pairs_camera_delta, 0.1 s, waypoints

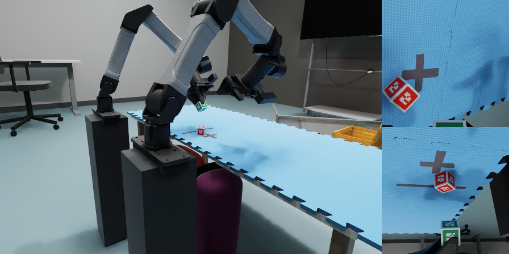R 131 -136 894, -50 58 64, -72 13 -68, 74. L 34 -95 983, 40 88 -24, 54 -44 -71, 29. Camera 312, 1 -96 -27

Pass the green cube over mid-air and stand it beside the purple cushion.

R: position x=-4 y=-13 z=+15 rotation rx=+2.6 ry=+0.8 rz=+0.7 | L: position x=+30 y=-6 z=-16 rotation rx=-4.2 ry=+0.0 rz=-4.2 grip=-29
